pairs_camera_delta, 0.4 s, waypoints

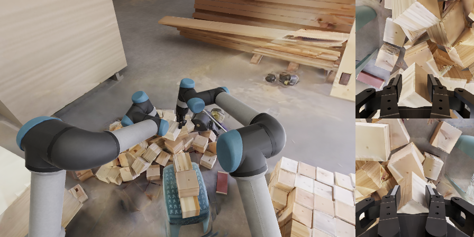R 9 34 1133, -14 75 65, 29 66 -69, 36. L -102 72 1116, 31 62 72, -31 -65 69, 36. Camera 1226, -2 -71 -71

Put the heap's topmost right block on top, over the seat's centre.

R: position x=+10 y=-11 z=-148 rotation rx=+3.5 ry=-10.6 rz=-10.8 grip=-1 | L: position x=+33 y=+1 z=-165 rotation rx=+4.0 ry=-10.0 rz=-10.0 grip=+1
